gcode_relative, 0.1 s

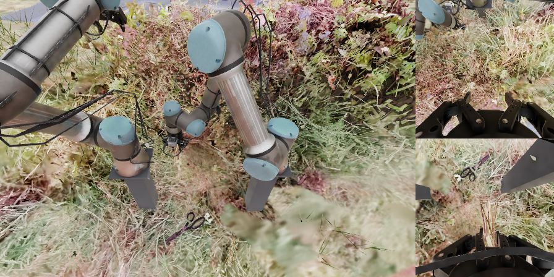R 173 134 565, 9 3 -100, 8 100 4, 33. L 372 365 1099, 48 -1 -88, 1 100 -1, 88. Camera -554 -6 1437, 68 -3 -74, -2 -100 1

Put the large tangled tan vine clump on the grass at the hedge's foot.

T1 G91 G1 X-4.7 Y-6.0 Z-28.6 A0.0 B-0.6 C0.0 S0.0
